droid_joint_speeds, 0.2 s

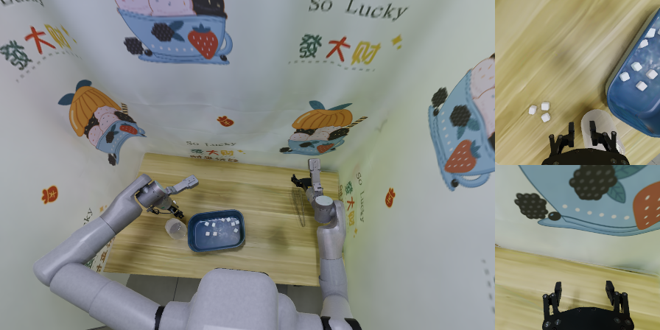R joints 15 15 -7 -103 21 61 -2, 563 -228 142, 79 14 -60, 17 -99 -1, 70. L joints -98 70 112 -104 -61 65 -29, 390 311 105, 10 -10 -99, -73 -69 0, 25. Camera 74 -11 1181, 46 3 -89, 6 -100 0

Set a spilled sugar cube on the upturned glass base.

[0.00, 0.00, 0.00, 0.00, 0.00, 0.00, 0.00, 0.00, -0.09, 0.01, 0.15, 0.23, -0.39, -0.02, 0.29, 0.63]
